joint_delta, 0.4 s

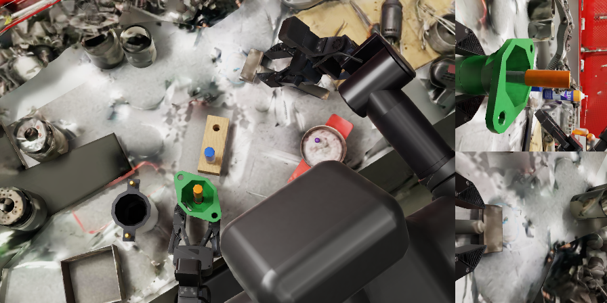R joints 2 -21 4 -102 12 41 46, 454 -232 55, 49 41 -77, 64 -77 0, 49. L joints 30 20 -25 -84 0 -32 -2, 260 51 51, 81 -53 -26, -54 -84 0, 50. Camera 99 71 1203, 19 -11 -98, -49 -87 0

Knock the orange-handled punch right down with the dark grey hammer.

R500502498510498491496501 L501501501498500505500457
